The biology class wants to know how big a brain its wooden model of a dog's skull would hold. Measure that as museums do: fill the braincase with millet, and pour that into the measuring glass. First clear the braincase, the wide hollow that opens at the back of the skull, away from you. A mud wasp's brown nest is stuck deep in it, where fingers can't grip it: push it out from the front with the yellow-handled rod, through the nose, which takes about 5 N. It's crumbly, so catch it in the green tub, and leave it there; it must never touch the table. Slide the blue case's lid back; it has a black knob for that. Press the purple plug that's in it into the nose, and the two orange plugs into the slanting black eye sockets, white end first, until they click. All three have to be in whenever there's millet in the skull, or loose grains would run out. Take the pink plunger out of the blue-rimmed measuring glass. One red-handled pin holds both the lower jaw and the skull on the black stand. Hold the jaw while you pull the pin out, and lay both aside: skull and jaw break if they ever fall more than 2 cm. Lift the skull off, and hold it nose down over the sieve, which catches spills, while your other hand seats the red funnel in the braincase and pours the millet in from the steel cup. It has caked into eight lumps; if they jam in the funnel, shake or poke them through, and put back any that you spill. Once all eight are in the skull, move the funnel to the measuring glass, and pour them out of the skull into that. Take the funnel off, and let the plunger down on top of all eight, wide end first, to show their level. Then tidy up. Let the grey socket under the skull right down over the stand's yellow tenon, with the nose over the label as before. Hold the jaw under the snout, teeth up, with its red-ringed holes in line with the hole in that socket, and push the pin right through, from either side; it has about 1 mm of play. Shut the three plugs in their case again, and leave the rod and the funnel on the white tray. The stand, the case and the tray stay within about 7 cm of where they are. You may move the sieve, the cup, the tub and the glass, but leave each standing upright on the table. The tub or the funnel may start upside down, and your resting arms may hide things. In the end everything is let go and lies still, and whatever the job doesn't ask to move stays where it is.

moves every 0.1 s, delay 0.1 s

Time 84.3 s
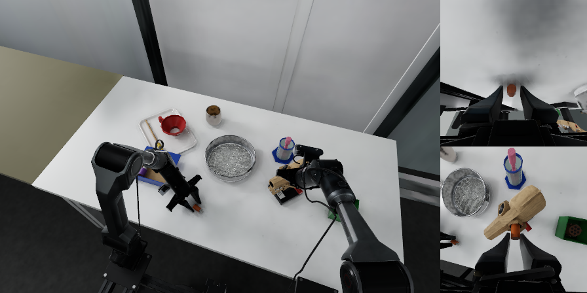C554 R565688349496594534596512477017 L479729341546581463561502579033

R500502505 L500500500500500500474
R500502504 L500500500500500500474
R500502504 L500500500500500500488
R500502504 L500500500500500500491
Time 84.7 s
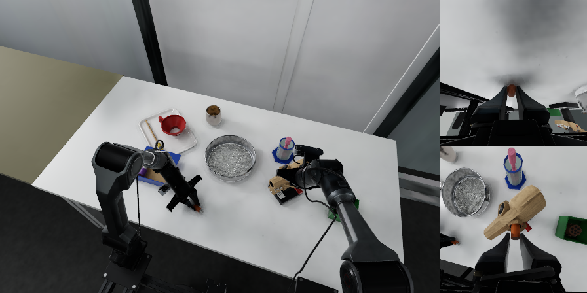C554 R565688349496594534596513477017 L479729341546581463561502579017

R500502504 L500500500500500500491
R500502504 L500500500500500500491
R500502504
R500502504
R500502504
R500502504
R500502504
R500502504
R500502504
R500502504
R500502504
R500502504
R500502504
R500502504
R500502504
R500502504501500500518
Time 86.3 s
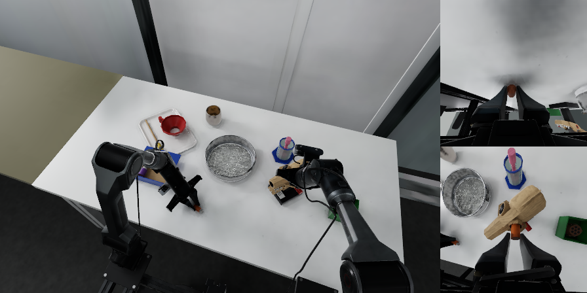C554 R565688349496594534596513476017 L479729341546581463561502579017

R500502504501500500518
R500501503501500500512
R500496500
R500495499
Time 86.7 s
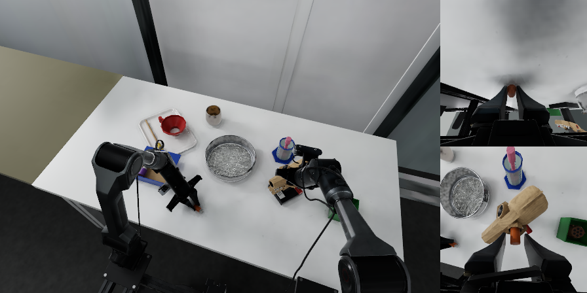C554 R565690350496594534596512476033 L479729341546581463561502579017

R500495499
R499495498
R499495499
R499497499
R500498499
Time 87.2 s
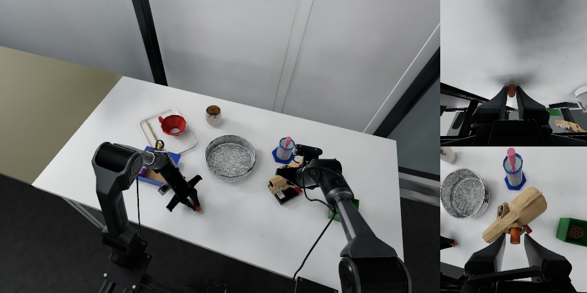C554 R566689350496594535596513476033 L479729341546581463561502579017

R499499499
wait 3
R500490494 L501488500
R500481489 L502475500501500499490
R504472482503498499500 L515460505506501500490
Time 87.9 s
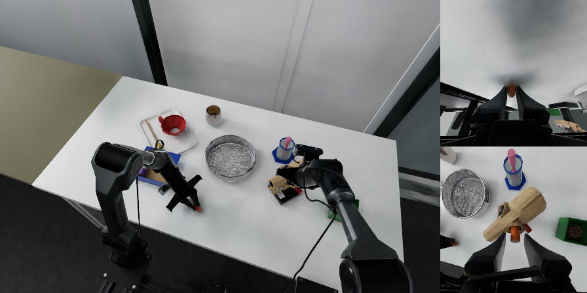C554 R565687349496594535596513477033 L479728341546581464561501579017

R507467478506496498500 L529451510510502501490
R510478480508494497511 L534453513512501502490
R512492483508493497511 L533459513512501502490
R512502487509492497505 L530464513511500502490
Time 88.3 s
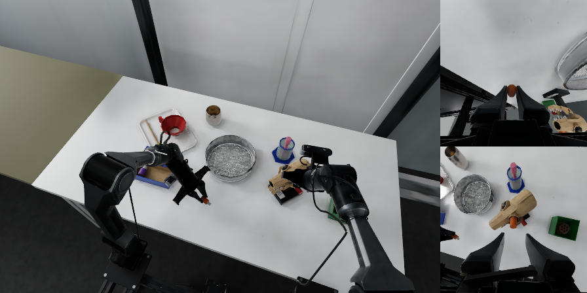C554 R567677342496591541598513482041 L488715344545585472562493578017

R508502494508494498500 L520474509508500501490
R508501496509494498500 L520475510509500501490
R510501495510493497500 L524473512511500502490
R512501493512492497500 L530468515513500502490
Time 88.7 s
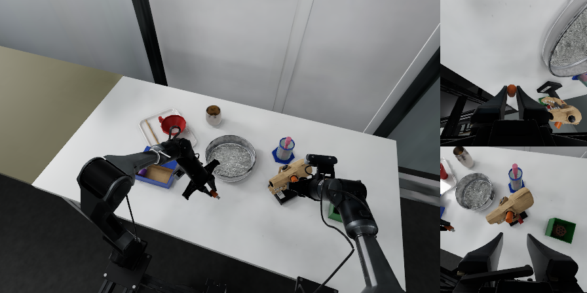C554 R570678338494588548599512490044 L496708346542588479563488577017

R508500496509494497500 L523474514511500501490
R508500496509494497500 L523475514511499501490
R510500495510494498500 L527474515513499501490
R512501493512493497500 L533471518515499501490
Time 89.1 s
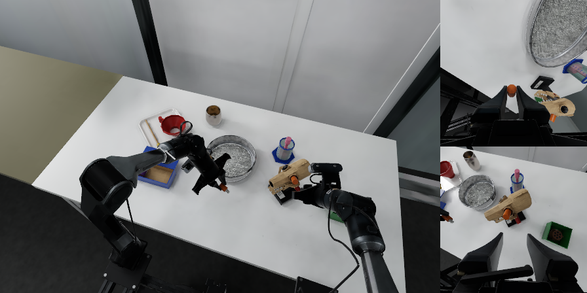C554 R572678335492583556599510499044 L504701349540591488565481574017

R508500496509495497500 L524479515511499501490
R508500496509494497500 L525481516512499501490
R510500494510494497500 L529481517513499501490
R512501492511492496500 L536477519515500501490
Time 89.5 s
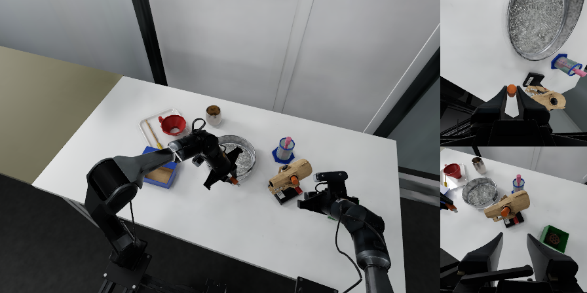C554 R575678333489577563599508507044 L513695353538592499566474571017

R509501495509495497500 L526481516512499500490
R508500496508495498500 L527483517513499500490
R508501495508495498500 L531483518514499501490
R508501493508494498500 L538481520516500501490
